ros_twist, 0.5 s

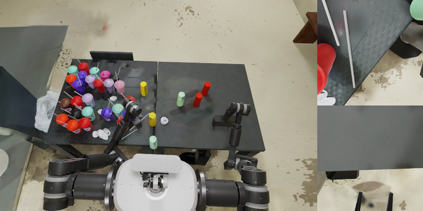R 467 -432 156, -3 -2 -100, 1 -100 2, 80. L 448 157 206, 0 -9 -100, -81 -59 5, 80. Camera -89 -12 1413, 50 2 -87, 5 -100 1

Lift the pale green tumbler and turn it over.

right_twist: {linear: {x: 0.000, y: 0.000, z: 0.000}, angular: {x: 0.00, y: 0.00, z: 0.00}}
right_gripper: {position: 0.080}
left_twist: {linear: {x: -0.139, y: -0.214, z: -0.002}, angular: {x: 0.15, y: -0.02, z: -0.82}}
left_gripper: {position: 0.080}
